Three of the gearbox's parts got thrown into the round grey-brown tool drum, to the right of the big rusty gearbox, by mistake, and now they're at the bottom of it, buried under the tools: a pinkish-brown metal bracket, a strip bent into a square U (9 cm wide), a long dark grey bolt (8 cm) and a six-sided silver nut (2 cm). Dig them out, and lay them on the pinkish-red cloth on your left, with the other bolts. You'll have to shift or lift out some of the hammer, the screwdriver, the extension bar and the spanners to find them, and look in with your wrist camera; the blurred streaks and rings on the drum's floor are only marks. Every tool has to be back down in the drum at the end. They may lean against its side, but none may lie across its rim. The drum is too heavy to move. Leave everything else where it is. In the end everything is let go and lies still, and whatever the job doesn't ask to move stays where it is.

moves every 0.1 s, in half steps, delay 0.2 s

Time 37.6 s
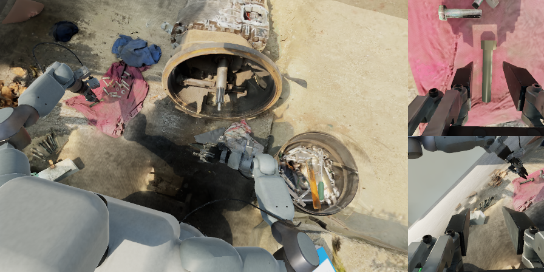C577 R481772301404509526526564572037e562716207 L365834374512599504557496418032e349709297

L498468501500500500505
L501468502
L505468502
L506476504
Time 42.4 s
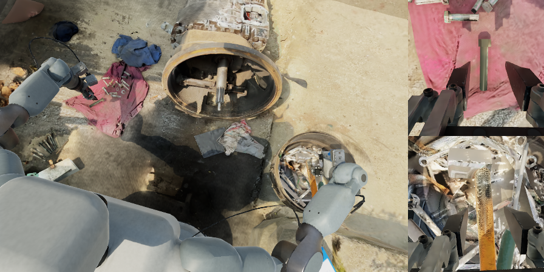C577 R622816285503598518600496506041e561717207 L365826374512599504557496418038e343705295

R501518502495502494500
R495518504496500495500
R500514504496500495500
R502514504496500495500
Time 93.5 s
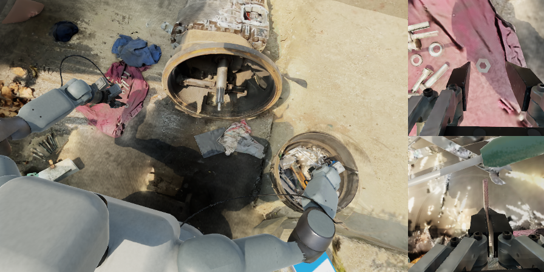C577 R628841280519597513555500417004e570703223 L400828368532592521557499418038e338707289

R518492496499482498496
R519476493499484498496
R518460496501488497496
R513438498501492497496
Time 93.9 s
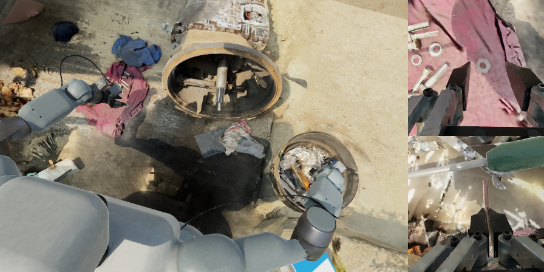C577 R629840280517597515566500425004e571700224 L400828368532592521557499418038e338707289

R502424504
R492412506504486503496
R483406510507474505496
R478408506508468507496
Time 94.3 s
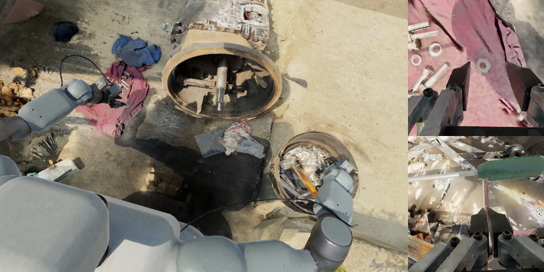C577 R632828279517597516571499429004e576690217 L400828368532592521557499418038e338707289

R469416506509466509496
R471418505509466509496
R475416503508466507496
R477416502510466506496
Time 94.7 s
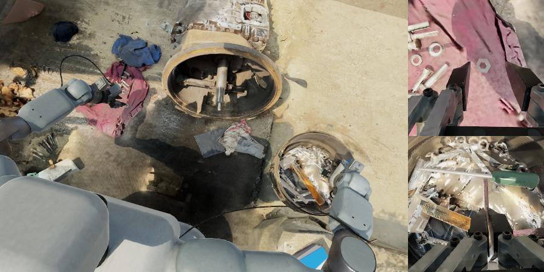C577 R629809279508597524585506447004e580676206 L400828368532592521557499418038e338707289

R478416504511466508496
R479422503508470507496
R485426505507474505496
R490458507506484504496
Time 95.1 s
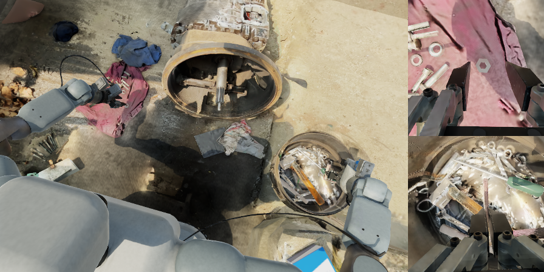C577 R625792279496595530595513470004e581668199 L400828368532592521557499418038e338707289

R496486506
R496502502
R496502500
hold
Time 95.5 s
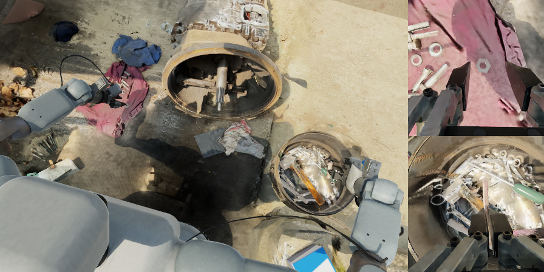C577 R623785280491594533597516480004e580665196 L400828368532592521557499418038e338707289

hold
hold
hold
R482502513501496502496e501502502
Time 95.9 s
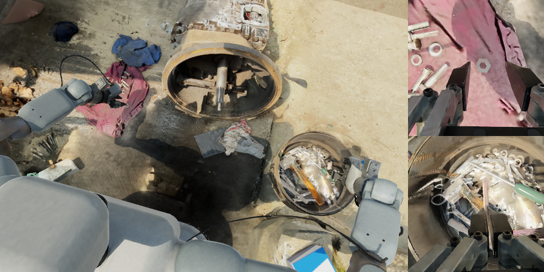C577 R623785280491594533597516480004e580665196 L400828368532592521557499418038e338707289

R430506544509482505496e502504508
R354508588519460511496e502508514
R272502611527442520496e502512523
R206482614535432527496e504514527
R167458586540424532496e502514528
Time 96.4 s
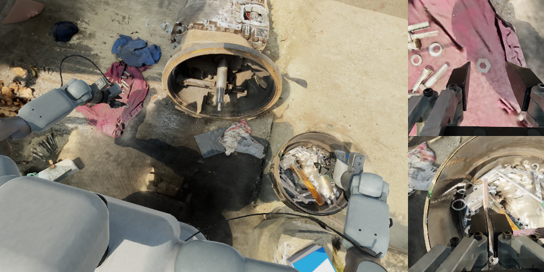C577 R604786291480590538598521500004e581666198 L400828368532592521557499418038e338707289

R285468543524452522496e502510519
R281450516525454524496e501508520
R236420495534440530496e501508521
R285434492524454526496e501508521
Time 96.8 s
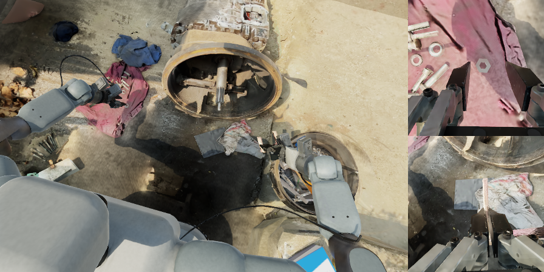C577 R552780305448575542583532545004e581668203 L400828368532592521557499418038e338707289

R315430471521460525496e501506520
R313414452526456527496e501506517
R300404438525452530496e501508521
R381438455516472519496e500504513
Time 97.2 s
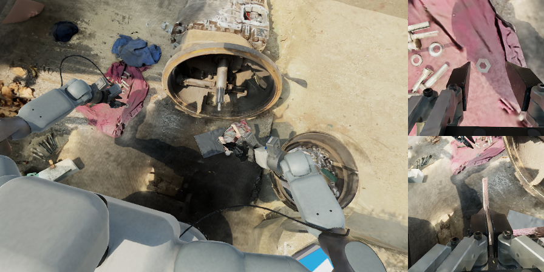C577 R509765302424555534557533575004e581669206 L400828368532592521557499418038e338707289

R455474480506488508496e500502504
R491492495
R498498501
hold
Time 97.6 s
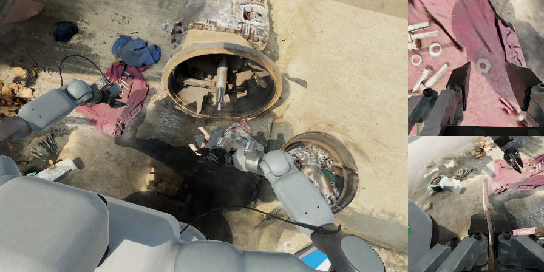C577 R488755294413543524539531587004e581670208 L400828368532592521557499418038e338707289

hold
L507504492496500497500e503502501
L530510470489500492500e506508499
L563518437481498483500e512516497
L595524401472496474500e514524491
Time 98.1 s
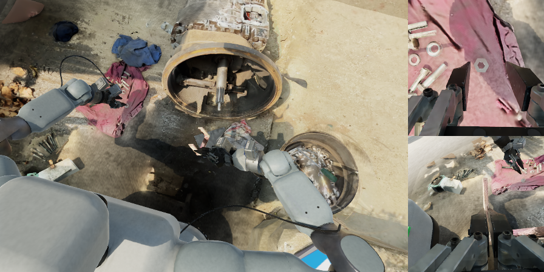C577 R488755295413543524539531587004e581670208 L401828367533592519557497418038e338707289

L618522375462494467500e518532487
L641512350454492460500e524538484
L656494339450490455500e525542479
L661472332445488451500e525544475
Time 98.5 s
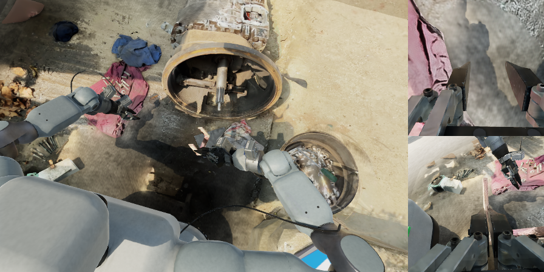C577 R488755295413543524539531587004e581670208 L421830347552586501557467425038e341712287

L668444333441486446500e529548468
L663420345439486443500e530550466
L652396363438482441500e532550460
L633382390437478442500e530548457
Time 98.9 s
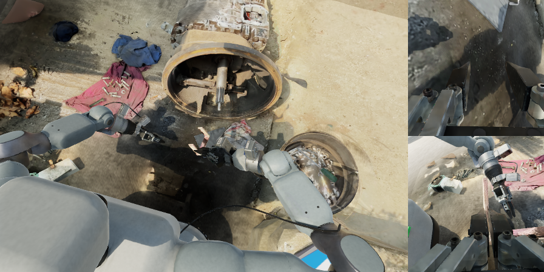C577 R488755294413543524539531587004e581670208 L455821315580555478541422453038e347721282

L612374415437478443500e531546454
L591372445440476444500e533542453
L569378473444472447500e530538452
L548392493447472450500e528534451
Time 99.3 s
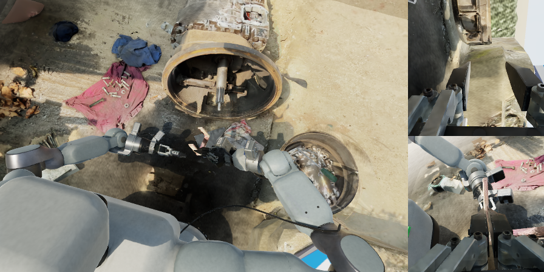C577 R488755294413543523539531587004e581670208 L481795296598506479505400499038e353730273

L528408507452472454500e527530454
L511430519457474461500e523524456
L499450521463476469500e519520460
L497464521468480475500e516516468
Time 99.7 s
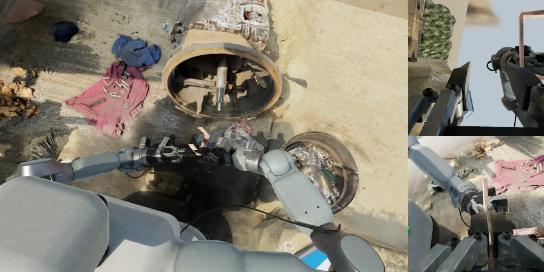C577 R488755294413543523539531587004e581670208 L489773296594467505467411532038e359737264

L494476516478484482500e511510477
L498486510488490488500e509508487
L499496503496498495500e504504494
hold
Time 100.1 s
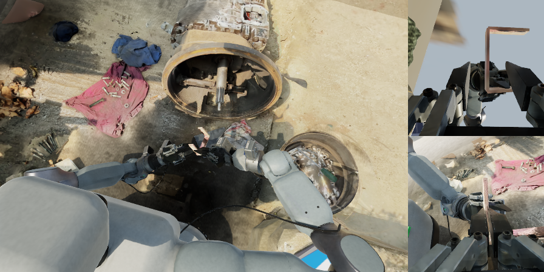C577 R488755294413543523539531587004e581670208 L488767301586455525449425542038e361740259

hold
hold
hold
R493504499 L501502497500500500494
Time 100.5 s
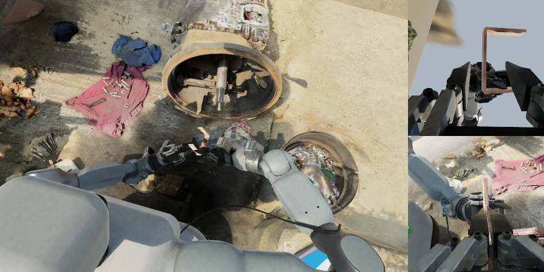C577 R488755294413543523539531587004e581671208 L488766301585455525448426543038e362740258

R484510499 L501500497500500500494
R479512499
R480510496 Le497494521
R483508497 Le498492528
R486508498
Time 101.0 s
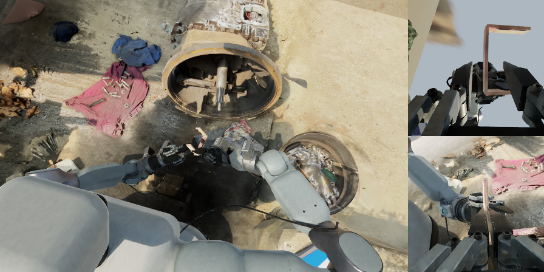C577 R486757295413543524539531587004e581672210 L488766301585455526448426543033e362740258

R486506498
R488506497
R488506497
R488506497 Le499492525
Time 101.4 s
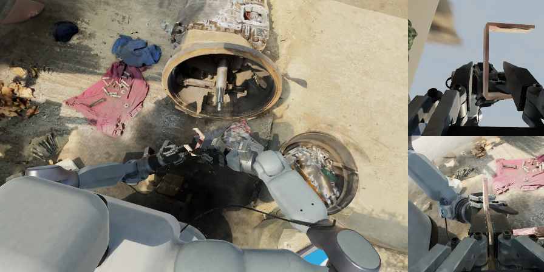C577 R483758294413543524539531587004e581673211 L488766301585455525448426543033e362739261

R488504499 Le500492527
R490504498
R490504498
R490504498
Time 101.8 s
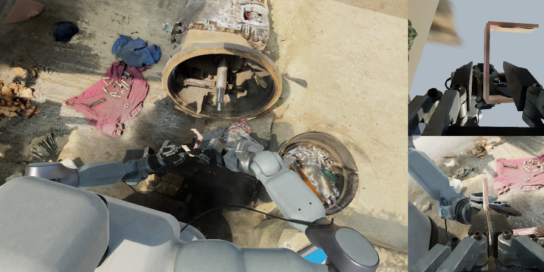C577 R482759294413543523539531587004e581674212 L488766301585455525448426543033e362738264

R490504498
R490506498
R488506497 Le501494520
R488504497 Le501494520
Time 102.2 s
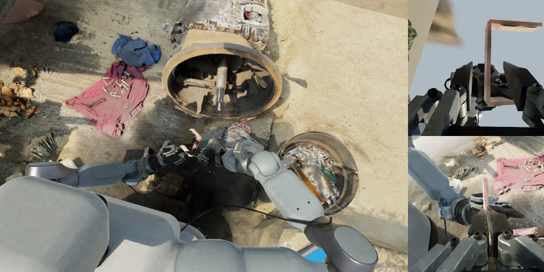C577 R480760294413543523539531587004e581674213 L488766301585455525448426543033e362738264

R490504498
R493502499
R495502498 L500500500498498501467
L500502500498500501467
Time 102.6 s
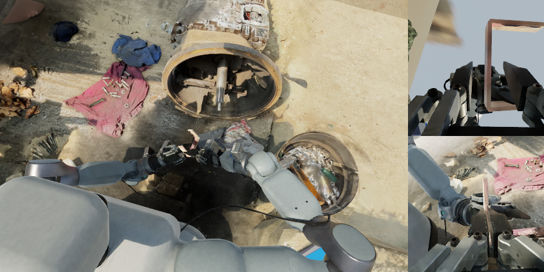C577 R478761294413543523538531587004e581675214 L488766301585455525448426543033e362738266

L499502498500500500479
hold
hold
hold
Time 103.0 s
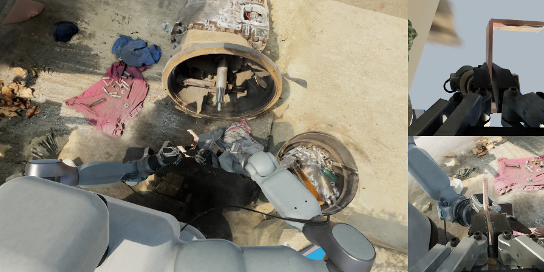C577 R478761294413543523538531587004e581675214 L488766300585455526448426543005e362738266

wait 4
R500500500500500500516
R500500500500500500516
R500500500500500500513
L502496499
L502496499
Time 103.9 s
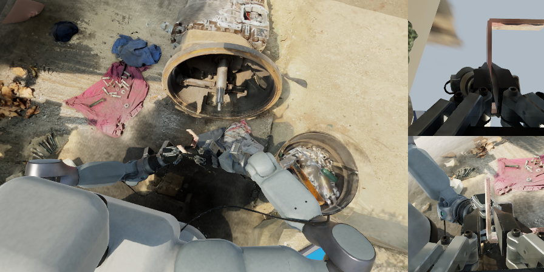C577 R478761294413543524539531587017e581675214 L488767301585455526448426543004e362738266

hold
hold
R521488501500500500506
R541476503500500500506
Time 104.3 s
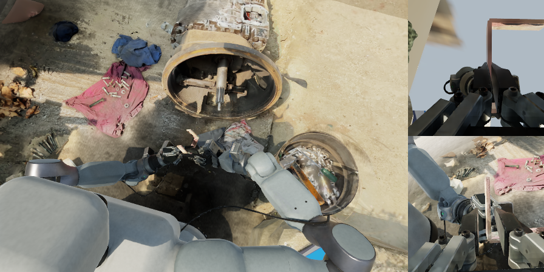C577 R478761294413543524539531587019e581675213 L488767301585455526448426543004e362738266

R555468509499502498509
R557466508499502498506
R535478508
R514494507
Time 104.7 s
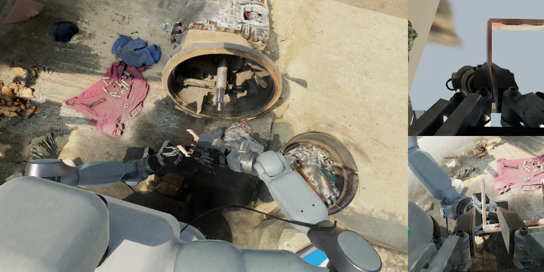C577 R485756294413543523538532587027e581672210 L488766301585455526448426543004e362738266

hold
hold
L502506495504504503497e498498505
L508522476516514515497e491488522
L509552458532528534497e480472545
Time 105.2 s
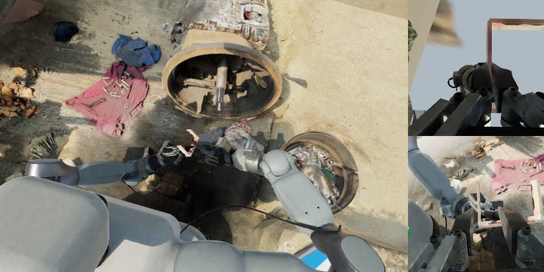C577 R488755294413543524539531587029e581670208 L488766301586455525448426543004e361737267

L494586450547538548497e469456566
L464622457562544559497e465442579
L422660480571546570497e460428583
L366686526577544578497e453412582
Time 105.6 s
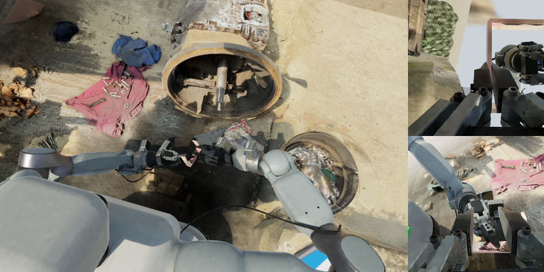C577 R488755294413543524539531587029e581670208 L488780291597478495480406528004e357731276

L311690582584540582497e450402577
L266670636586534583497e449394564
L236630681584530579497e448392549
L343558617548516544497e470438525
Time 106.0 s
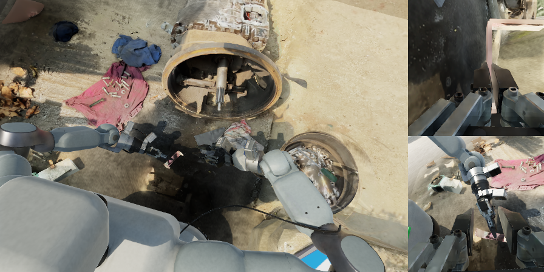C577 R488755294413543524539531587029e581670208 L457819298584546471537412468004e348714291

L342530629545512538497e473440517
L291524657560520551497e466426516
L335506632542508537497e468442507
L364484614537506531497e474452501
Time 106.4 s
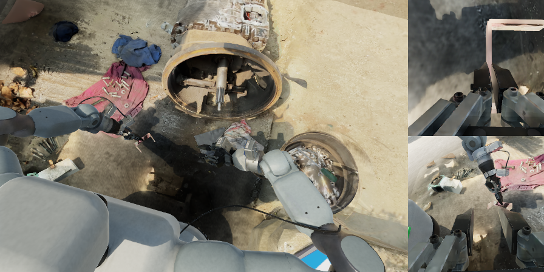C577 R488755294413543524539531587029e581670208 L417834327554583489556454431004e341699298

L363476612541512534497e477452502
L347462624540506532497e471448496
L410472572523504520497e485470496
L473490522508504507497e496490500
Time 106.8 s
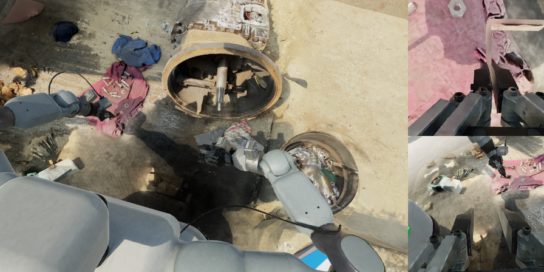C577 R488755294413543524539531587029e581670208 L385831354531594514558493419004e335687298

hold
L498502496
hold
hold
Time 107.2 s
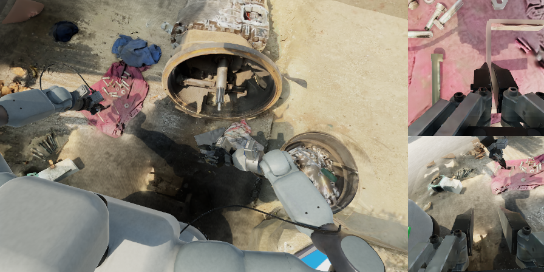C577 R488755294413543524539531587029e581670208 L378828360526594520557502418004e333684298

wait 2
L498514501
L498526501
L500526496
L498526496
L499528498
L501526497
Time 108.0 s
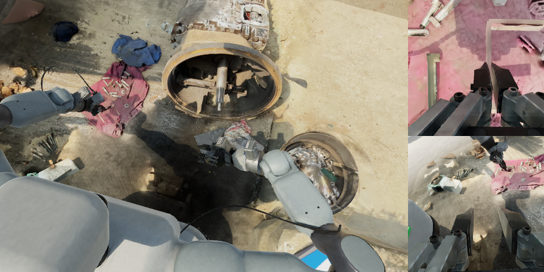C577 R488755294413543524539531587029e581670208 L377832360526594520556502417004e335687299

L499526498
L498528501
L500522500
L500514500
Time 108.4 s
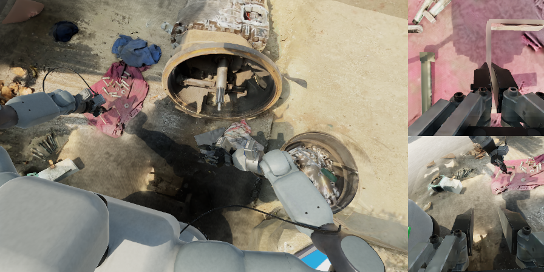C577 R488755294413543524539531587029e581670208 L377837360526594520556502417004e337690300

L501508502
L504508500
L504506500
L504504500499498498516
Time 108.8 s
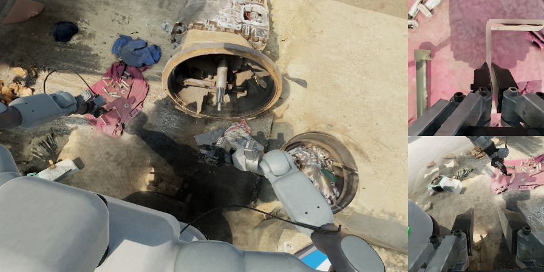C577 R488755294413543524539531587029e581670208 L377840359525595520556503417004e339692300

L503502501499498498516
L503502501500500500513
L504502498
L504502498
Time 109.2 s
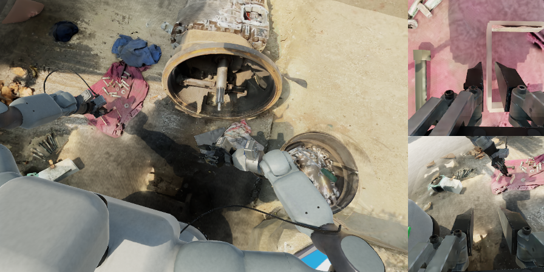C577 R488755294413543524539531587029e581670208 L377840360526594520557502418016e339693300

hold
hold
L500488500500500500510
L500476500500500500510
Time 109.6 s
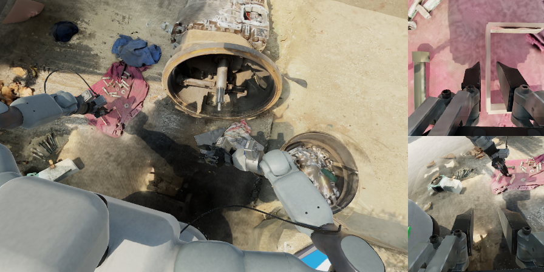C577 R488755294413543524539531587029e581670208 L377841360526594520557502418018e339693300

L500468504502500499508
L500466504
L501474502
L501474502500500500510
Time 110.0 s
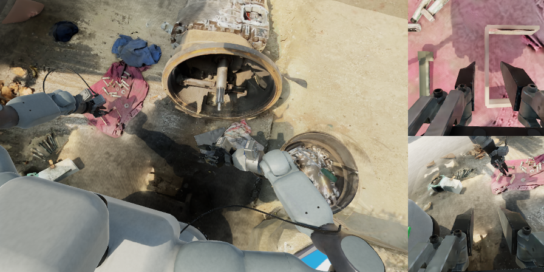C577 R488755294413543524539531587029e581670208 L377836359526594520557502418028e337690300

L500472500500500500510
L499468503500500500508
L498468501
L501470502
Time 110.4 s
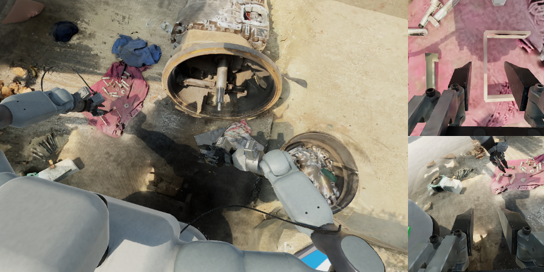C577 R488755294413543524539531587029e581670208 L377831359526594520557502418036e334686299

L500484500
L500494500
hold
hold
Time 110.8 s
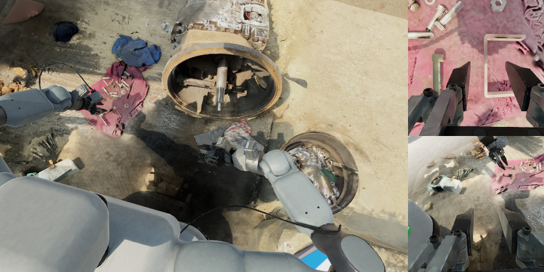C577 R488755294413543524539531587029e581670208 L378827360526594520557502418038e332683298

hold
hold
hold
hold
